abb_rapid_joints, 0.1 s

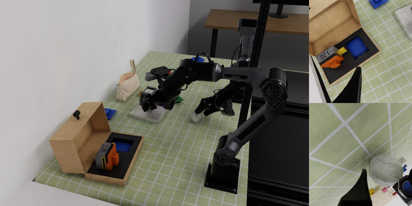R joints 94 99 -39 -64 47 1, 129 -22 50, 65 14 -74, 42 75 51, 69. L joints -5 62 -51 -11 48 31, 272 251 224, 62 -22 -76, -45 -88 -11, 81. Camera 0 1059 745, 27 -81 -52, -95 -32 0
T_ROB_R: MoveAbsJ [93.7,99.2,-39.1,-64.2,47.1,0.7], vmax, fine, tool0;
T_ROB_R: g_MoveTo 68.7;
T_ROB_L: MoveAbsJ [-5.4,62.5,-51.4,-11.4,47.6,31.1], vmax, fine, tool0;
T_ROB_L: g_MoveTo 80.7;

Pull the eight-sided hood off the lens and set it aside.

T_ROB_R: MoveAbsJ [94.3,91.6,-38.7,-59.1,50.1,-2.7], vmax, fine, tool0;
T_ROB_R: g_MoveTo 68.9;
T_ROB_L: MoveAbsJ [-7.8,67.1,-51.1,-20.4,46.2,30.9], vmax, fine, tool0;
T_ROB_L: g_MoveTo 81.1;
